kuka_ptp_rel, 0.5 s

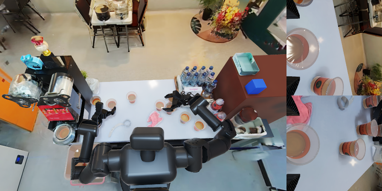R joints -38 -60 49 -98 -36 19 48, 475 -168 116, 20 75 -63, 97 -25 0, 105. L joints 12 33 11 -127 29 52 -12, 481 288 115, 79 -29 -55, -34 -94 0, 105. Camera -93 27 1328, 47 -2 -88, -4 -100 0

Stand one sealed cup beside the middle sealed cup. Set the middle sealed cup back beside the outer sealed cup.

R: PTP_REL {A1 -0.56, A2 6.68, A3 2.40, A4 3.75, A5 3.16, A6 0.62, A7 -2.64}
R: GRIP(86.2)
L: PTP_REL {A1 -8.11, A2 -1.49, A3 -8.11, A4 9.73, A5 -3.59, A6 -3.68, A7 0.76}
L: GRIP(85.6)
